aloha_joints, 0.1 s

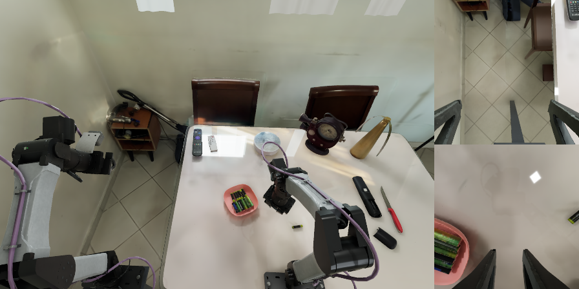R joints 10 89 55 -55 2 49, 254 -268 75, 3 -3 -100, -62 -79 0, 26. L joints 12 74 90 -78 5 12, 277 356 305, 48 1 -88, -1 -100 -2, 90. Camera -109 -49 885, 64 2 -76, 4 -100 0
[0.218, 1.290, 1.576, -1.359, 0.094, 0.212, 1.00, 0.183, 1.546, 0.968, -0.968, 0.032, 0.850, 0.29]

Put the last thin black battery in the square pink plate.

[0.218, 1.290, 1.576, -1.359, 0.094, 0.212, 1.00, 0.053, 1.447, 0.912, -1.007, 0.018, 0.947, 0.30]
